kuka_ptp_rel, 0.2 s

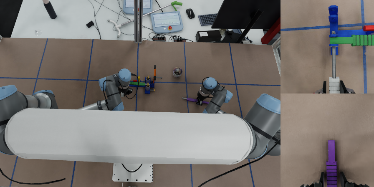R joints 45 -87 97 -66 119 156, 438 -484 15, -1 -2 -100, -98 20 0, 39. L joints -31 -136 -93 -76 -107 -64, 441 96 110, 1 12 -99, -3 -99 -12, 32. Camera -153 -25 1505, 40 -1 -92, 2 -100 1

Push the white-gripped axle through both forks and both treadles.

R: GRIP(0.1)
L: PTP_REL {A1 0.56, A2 0.52, A3 -0.98, A4 0.32, A5 0.32, A6 -0.50}
L: GRIP(32.5)
